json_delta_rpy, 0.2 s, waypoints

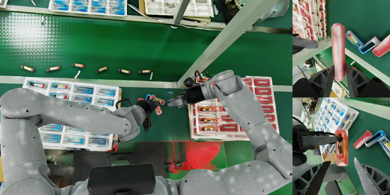R 319 -216 190, -16 79 -60, 48 -47 -74, 52. L 336 -150 170, 50 -53 -68, -12 74 -66, 20. Camera 132 2 971, 26 -14 -95, -4 -99 14

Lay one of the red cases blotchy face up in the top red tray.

{"right": {"position": {"x": -4.0, "y": 13.3, "z": -10.2}, "rotation": {"roll": -0.9, "pitch": -1.0, "yaw": 0.5}}, "left": {"rotation": {"roll": -0.1, "pitch": -0.1, "yaw": 0.0}, "grip": 0.12}}
